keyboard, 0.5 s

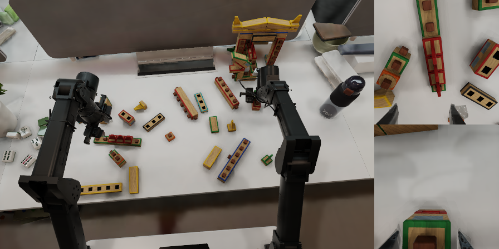R 282 856 567, 4 88 48, 100 0 -8, 50. L -298 746 372, 5 100 5, 21 -6 98, 43. Camera 903, -2 89 46, 100 2 0

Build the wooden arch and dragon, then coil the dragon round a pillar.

R> a4 r20 s11 x1
